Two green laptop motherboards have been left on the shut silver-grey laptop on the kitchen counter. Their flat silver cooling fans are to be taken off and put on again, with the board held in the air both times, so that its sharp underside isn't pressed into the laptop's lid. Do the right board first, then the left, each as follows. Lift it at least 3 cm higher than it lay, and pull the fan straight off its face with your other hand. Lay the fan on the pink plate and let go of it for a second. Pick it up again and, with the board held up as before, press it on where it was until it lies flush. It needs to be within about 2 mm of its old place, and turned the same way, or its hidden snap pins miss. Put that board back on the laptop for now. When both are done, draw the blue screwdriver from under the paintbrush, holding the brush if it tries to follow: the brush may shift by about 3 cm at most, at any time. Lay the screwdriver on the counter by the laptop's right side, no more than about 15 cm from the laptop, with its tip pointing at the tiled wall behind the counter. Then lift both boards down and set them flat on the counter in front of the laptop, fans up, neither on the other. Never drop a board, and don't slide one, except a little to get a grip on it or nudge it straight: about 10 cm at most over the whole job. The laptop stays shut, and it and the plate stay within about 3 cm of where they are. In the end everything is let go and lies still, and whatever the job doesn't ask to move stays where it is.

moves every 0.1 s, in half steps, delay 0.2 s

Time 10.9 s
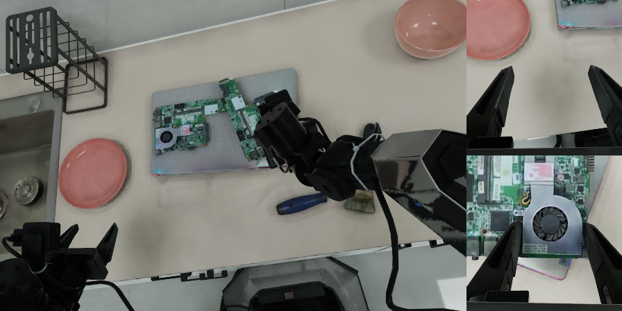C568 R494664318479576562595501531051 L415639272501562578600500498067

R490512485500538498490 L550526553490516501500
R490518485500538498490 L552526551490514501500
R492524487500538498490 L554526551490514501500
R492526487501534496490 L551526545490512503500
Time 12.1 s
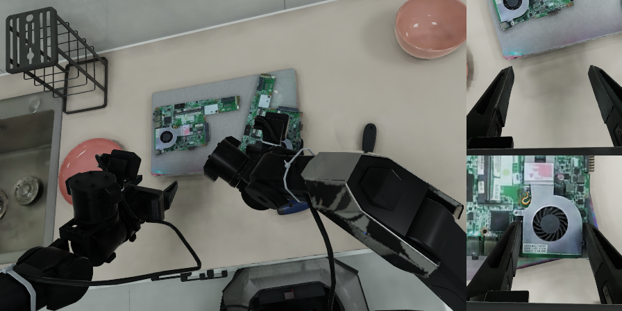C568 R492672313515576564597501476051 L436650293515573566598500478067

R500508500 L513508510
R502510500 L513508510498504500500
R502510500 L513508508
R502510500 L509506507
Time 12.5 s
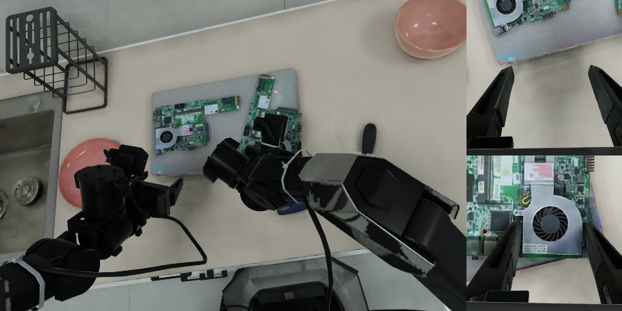C568 R492673313515575564597502476051 L439652295516574565597500476067

R502506500 L506502503
R502504500
R502506500
R502506498
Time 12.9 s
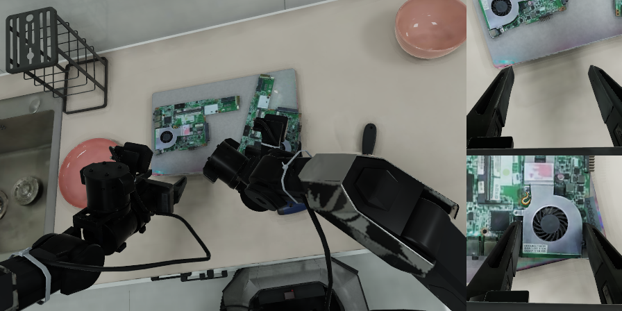C568 R492673313515575564597502476051 L440653296516574565597500476067

R502504500
hold
hold
hold
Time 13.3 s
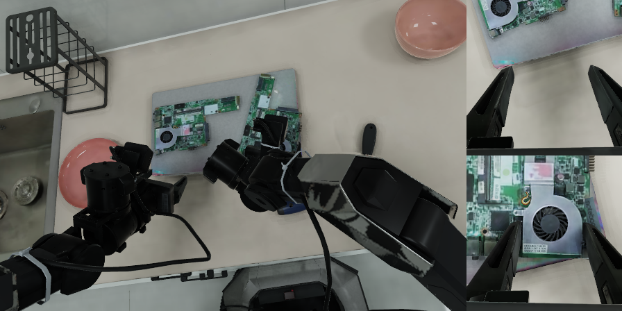C568 R492673313515575565597501476051 L440653296517574565597500476067

R500502498498500500516
R500502498498500500516
R500502500500500500514
hold
hold
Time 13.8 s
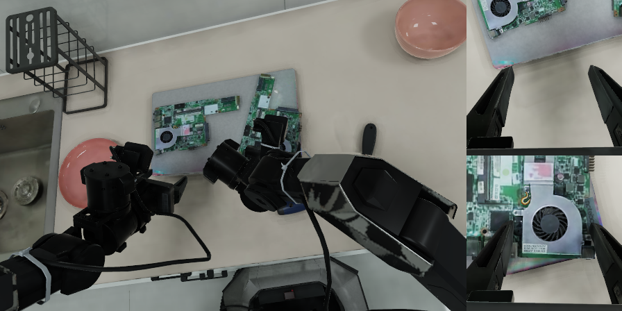C568 R492673313515575565597501476065 L440653296517574565597500476067

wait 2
R500480500
R500462498
R507440493497496510500
R507422489497494522500
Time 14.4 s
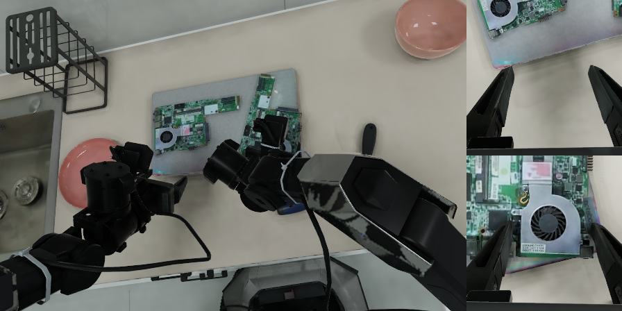C568 R492673313516575564597500476065 L440653296517574565597500476067

R520422482496492534500 L517504506498500502500
R525434479493490539500 L535506511
R535446476493490539500 L556512517496502501500
R537450477493492539500 L566516519494502501500
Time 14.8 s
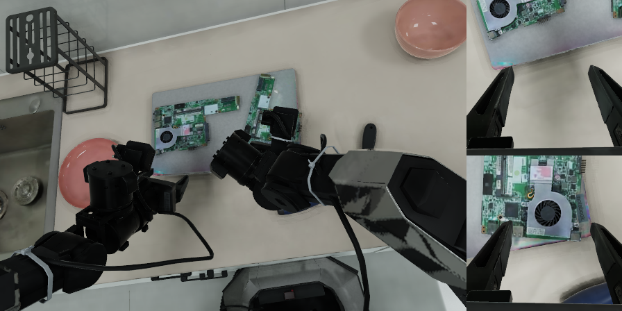C568 R493662309500579561597514481065 L442653297516575565597500476067

R538454475493490539477 L572516521494502501500
R537454477493490539477 L574514522
R537454477493492539486 L572514521496502501500
R537454477493492539500 L572516521494502501500
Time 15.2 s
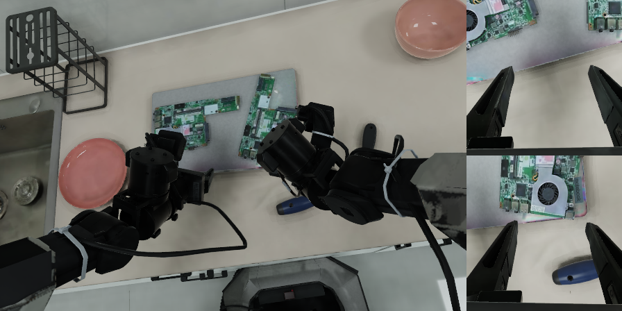C568 R499654303470580553590542488044 L456655301516577562597500476067

R537456477493490539500 L572516521
R537456477493490539500 L574514524496500501500
R537456477493492539500 L572514521
R537458477493492539500 L572514523496502501500
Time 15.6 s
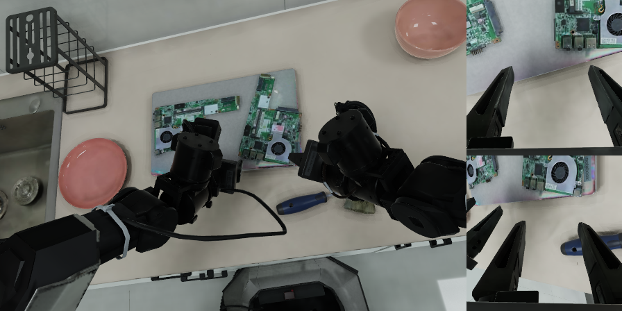C568 R503647298448573545578561490043 L468658304515579560597500475067

R537458477493492539500 L570516521494500501500
R535462478493494535500 L566518521
R526474489497498522500 L545512514
R521478491498498518500 L533516510498502502500
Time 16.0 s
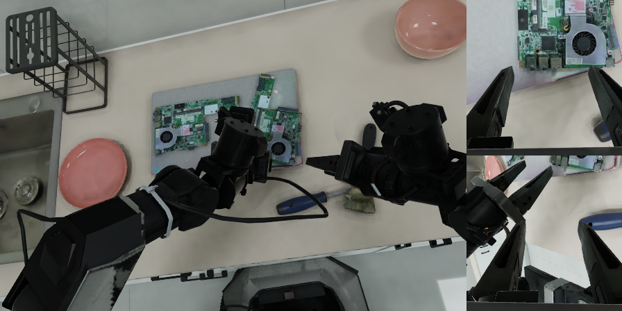C568 R509640292427559535560580491043 L481660308515581557597500476067

R518478488497496520500 L527518510
R517478490497496520500 L529518512
R515482492498498516500 L523518507
R513486496499500510500 L518514504498500502500
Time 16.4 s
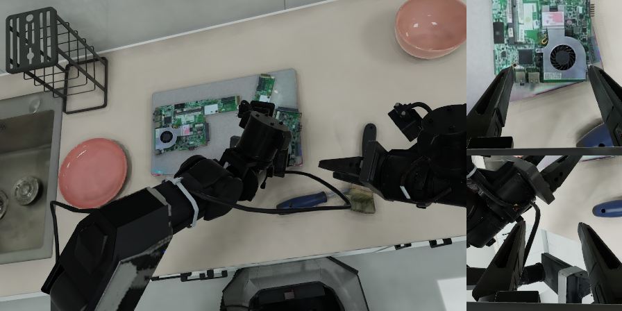C568 R512636290418549530548587490043 L488663311515581556597500475067

R511488495501500508500 L510512503
R508486497501498510500 L506516501
R509488495499498510500 L502518500
R510488497499500510500 L502520500
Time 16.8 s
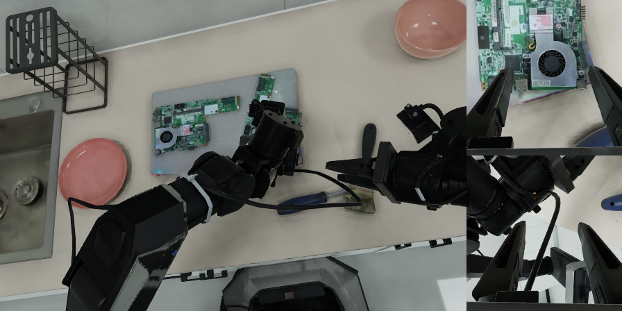C568 R514634288414543528542590490043 L491665312514582556597500474067

R511488495499500510500 L502518500
R508490497 L500514500
R504494501 L498510498
R502494500 L498504500
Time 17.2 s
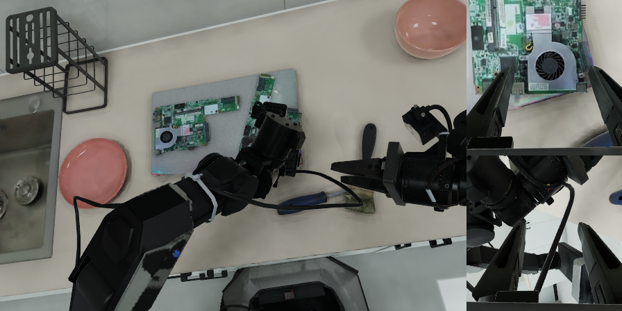C568 R515633287411538526536592488043 L492668312514582556597500474067

R502494500
R502494500
R502494500
hold
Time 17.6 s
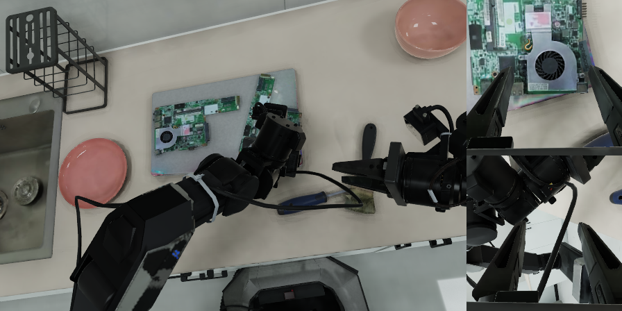C568 R515633287411538526536593488043 L492668312514582556597500474067

hold
hold
L500510500
L502516500500498500500
L500522500
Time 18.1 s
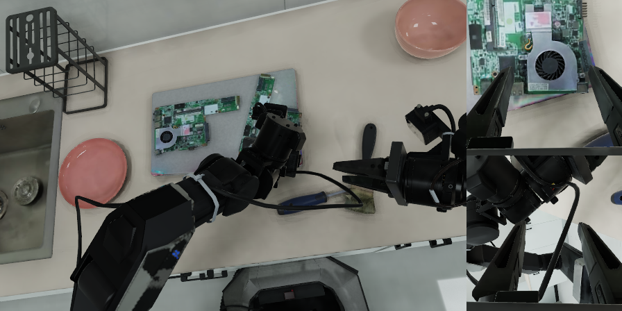C568 R516632287411537527536593489043 L492668312514582556597500474067

L500520498
L502516498
L502516500
L502516500
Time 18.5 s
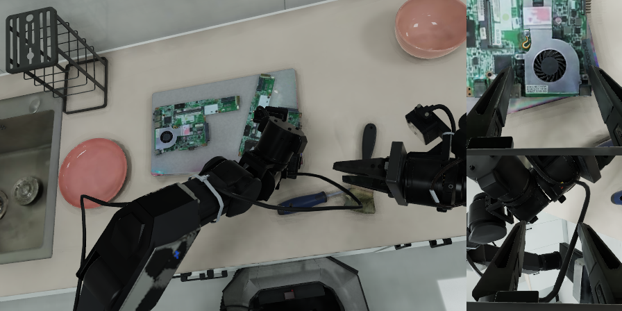C568 R516632287411537527536593489043 L492672312514582556597501475067

L500510500
L498504500
hold
hold
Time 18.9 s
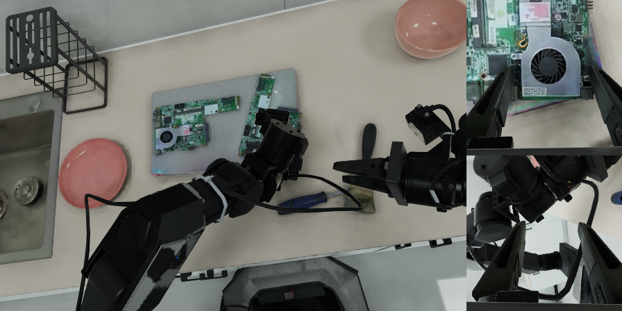C568 R516632287411537527536593489043 L492674312514582555597501475067

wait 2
L500500500500498500460
L500500500500498500460
L500500500500500500460
L500500498498500500460
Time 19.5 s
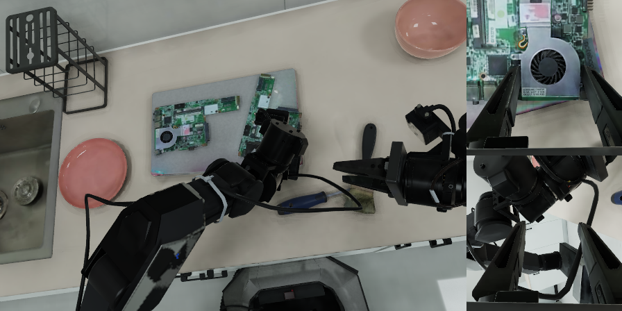C568 R516632287411537527536593489043 L492674312513582556597501476051

L500500500500500500460
L500500498500500500460
L500488500
L500476500
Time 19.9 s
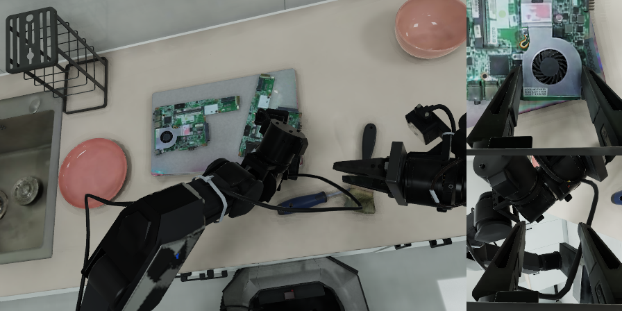C568 R516632287411537527536593489043 L492674312513582556597501476051

L496452499500504498490
L494432501501508496490
R485506506502500502500 L479420503505520493490
R472510511 L466422502507528491490
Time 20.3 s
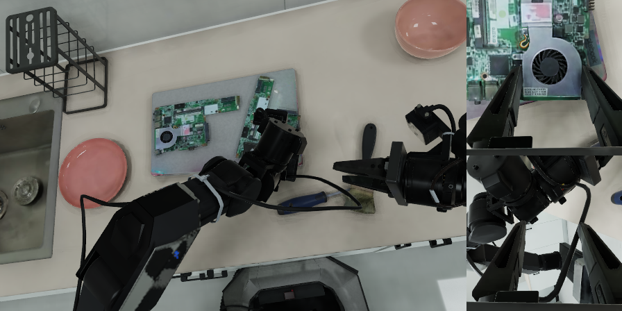C568 R516632287411537527536593489043 L491671310514584553596501474051

R454522514501498506500 L450440498505532491490
R444528515501498508500 L446458493503534490490
R437532516501498508500 L444468493503534490490
R437532516499496506500 L444472495505534491490
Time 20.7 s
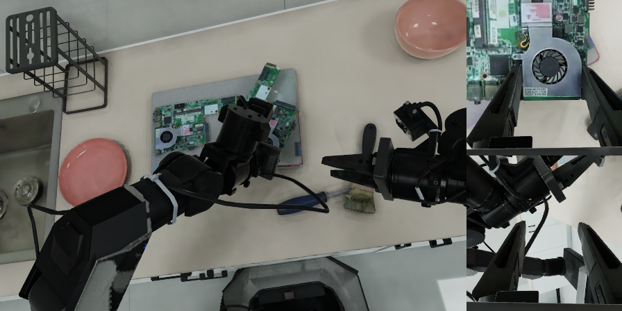C568 R509633291410531529530595492043 L484659309532582548586496450051

R437532518499496506500 L446470495505534491490
R437530520501498508500 L446470495505534491490
R435530518503498508500 L446470495503534490490
R442530515501498506500 L450474496503530492490
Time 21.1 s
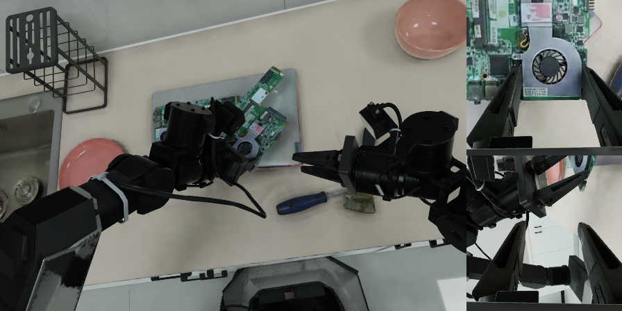C568 R499637294408527528526596492043 L475656306547579539572492431051

R459524509 L466480500503518494490
R467518508499500504500 L475480503505516495490
R468514510501500504500 L480480501505520495490
R469516508 L475480503505516495490
